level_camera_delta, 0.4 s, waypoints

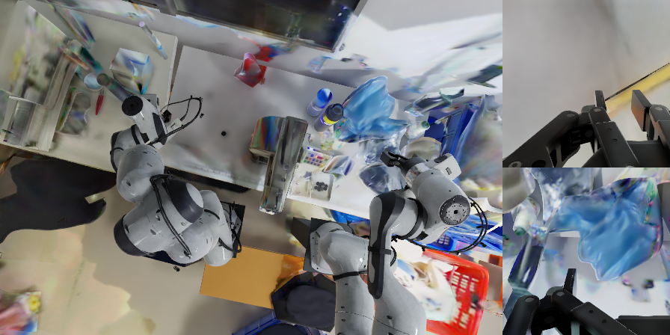R 486 967 120, 8 87 48, -98 0 18, 88. L -369 1258 266, -1 100 0, -70 -1 -71, 30. Camera 1326, 0 100 8, 100 0 0

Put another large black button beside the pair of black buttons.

L356521500500452499499
